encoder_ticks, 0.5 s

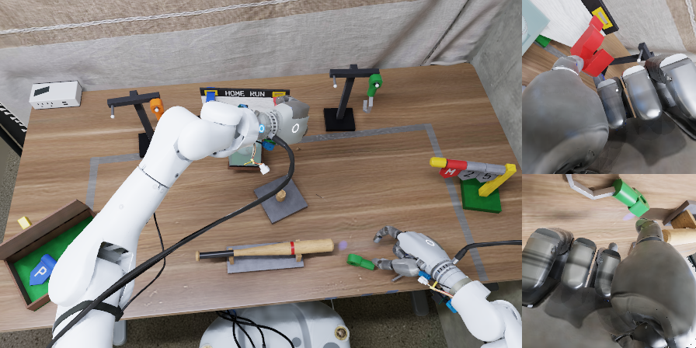R joints -103 -28 21 -127 -26 3 24, 373 -254 74, 17 50 -85, -94 33 1, 40, tips -52 -135 240, -48 -185 240, -21 -138 141, 0 -139 138, 20 -145 131. L joints -5 25 52 -87 103 -57 0, 661 -54 252, 80 2 -60, 3 -100 2, 17, tips -49 148 233, -48 174 234, -21 140 139, 0 142 135, 20 148 127. Camera 115 69 1030, 47 -6 -88, -13 -99 0
880,1735,2283,598,1754,2078,2323,40,-52,-135,240,-48,-185,240,-21,-138,141,0,-139,138,20,-145,131,1990,2331,2635,1057,3223,1397,2046,17,-49,148,233,-48,174,234,-21,140,139,0,142,135,20,148,127

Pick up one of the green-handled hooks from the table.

829,1756,2254,525,1644,1978,2305,44,-52,-135,240,-48,-184,240,-21,-138,141,0,-139,138,20,-145,131,1990,2331,2635,1057,3223,1398,2046,0,-49,148,233,-48,174,234,-21,140,139,0,142,135,20,148,127
